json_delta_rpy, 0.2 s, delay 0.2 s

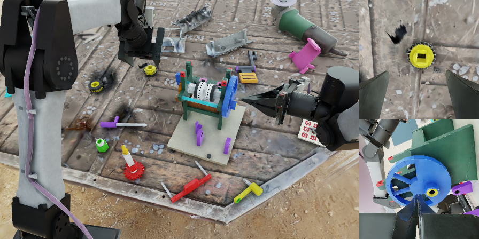R 350 -65 103, 38 92 -11, -37 4 -93, 0. L 526 243 56, 51 0 -86, -2 -100 -1, 80. Camera -82 1 558, 61 15 -78, 15 -99 -8

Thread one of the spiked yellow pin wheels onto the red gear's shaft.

{"left": {"position": {"x": -4.3, "y": 3.5, "z": -9.0}, "rotation": {"roll": -0.7, "pitch": 1.1, "yaw": -0.2}, "grip": 0.93}}
